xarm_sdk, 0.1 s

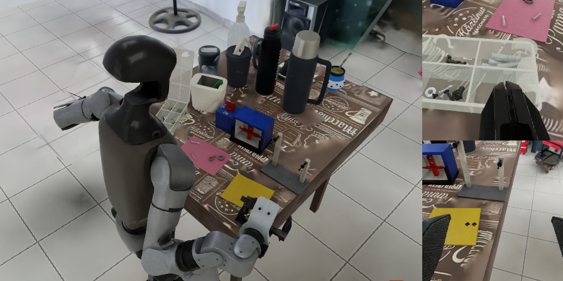R 162 -283 155, 90 35 -27, 35 -93 -6, 82. L 148 253 46, 53 -71 -47, -80 -60 2, 0. Camera -240 -574 864, 43 56 -71, 79 -61 0
right.set_servo_cartesian([161.8, -282.5, 155.3, -166.8, -74.1, 7.8])
right.set_gripper_position(850)
left.set_servo_cartesian([148.0, 253.5, 46.2, 177.7, -62.1, -50.8])
left.set_gripper_position(0)

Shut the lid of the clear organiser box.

right.set_servo_cartesian([161.7, -282.5, 155.5, -167.0, -74.1, 8.0])
left.set_servo_cartesian([148.4, 254.8, 57.0, 177.9, -62.2, -50.7])
left.set_gripper_position(130)
